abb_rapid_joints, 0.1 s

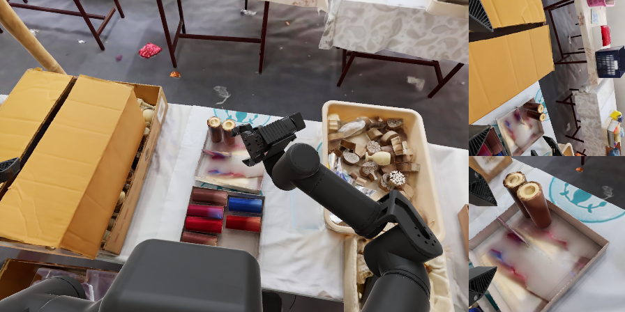R joints -59 -32 66 -106 -156 -23 -70, 500 9 159, 26 38 -89, -69 -57 -45, 78. L joints 64 49 120 -135 84 76 -42, 266 435 446, 75 -32 -58, -39 -92 1, 108. Camera 99 -52 923, 44 9 -89, 20 -98 0
T_ROB_R: MoveAbsJ [-59.3,-32.4,66.2,-106.0,-155.8,-23.4,-70.3], vmax, fine, tool0;
T_ROB_R: g_MoveTo 77.9;
T_ROB_L: MoveAbsJ [64.1,48.9,120.4,-135.4,84.0,75.6,-42.3], vmax, fine, tool0;
T_ROB_L: g_MoveTo 108.0;

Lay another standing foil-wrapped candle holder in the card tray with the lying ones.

T_ROB_R: MoveAbsJ [-61.7,-32.1,68.5,-101.0,-153.1,-13.1,-66.2], vmax, fine, tool0;
T_ROB_R: g_MoveTo 77.8;
